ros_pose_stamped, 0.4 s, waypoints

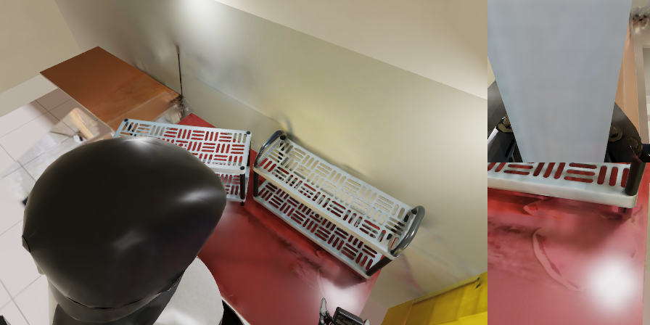R 355 -353 210, 93 23 -29, 24 -97 0, 120. L 397 433 276, 87 49 4, 3 2 -100, 16. Camera 61 -206 1111, 45 39 -80, 65 -76 0
right_pose: {position: {x: 0.3548, y: -0.3531, z: 0.2101}, orientation: {x: -0.796, y: -0.095, z: -0.593, w: 0.073}}
right_gripper: {position: 0.1202}
left_pose: {position: {x: 0.3973, y: 0.4332, z: 0.2763}, orientation: {x: -0.598, y: 0.351, z: -0.362, w: 0.623}}
left_gripper: {position: 0.0159}

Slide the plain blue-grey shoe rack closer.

right_gripper: {position: 0.1002}
left_pose: {position: {x: 0.3981, y: 0.4328, z: 0.2767}, orientation: {x: -0.596, y: 0.352, z: -0.361, w: 0.624}}
left_gripper: {position: 0.0555}
